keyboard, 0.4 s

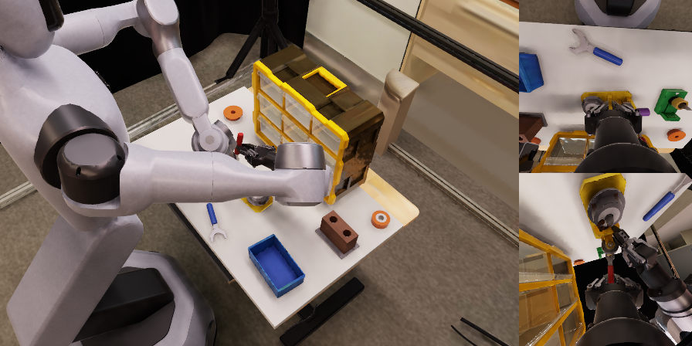R -63 985 897, -71 28 65, -71 -27 -65, 18. L -55 1101 828, 24 94 23, -68 0 74, 10. Camera 1128, 0 78 63, 100 0 0

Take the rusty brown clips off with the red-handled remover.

R> a1 f1 x18 L> x10
